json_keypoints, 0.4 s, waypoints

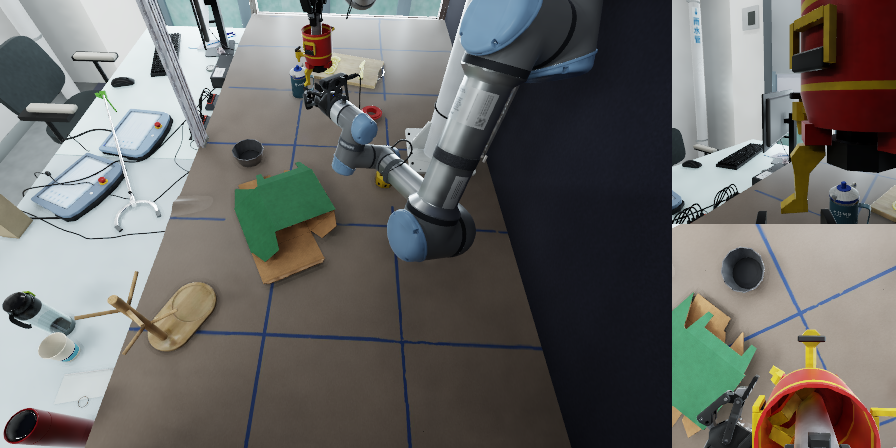R 487 4 512, -4 11 -99, -43 -90 -9, 33. L 504 76 328, 56 -82 -13, -82 -57 -1, 40. Camera 397 1103 1008, 1 -57 -82, -100 -3 1
{"right": {"points": [492.3, -9.8, 631.2, 498.9, 27.9, 514.4, 475.8, -20.0, 509.8]}, "left": {"points": [436.8, 174.0, 343.6, 479.3, 58.8, 327.9, 529.0, 92.9, 328.3]}}

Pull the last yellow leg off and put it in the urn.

{"right": {"points": [492.3, -9.8, 631.0, 491.8, 13.0, 512.8, 483.0, -5.2, 511.0]}, "left": {"points": [452.8, 149.7, 340.7, 495.4, 34.5, 325.6, 545.0, 68.5, 326.0]}}
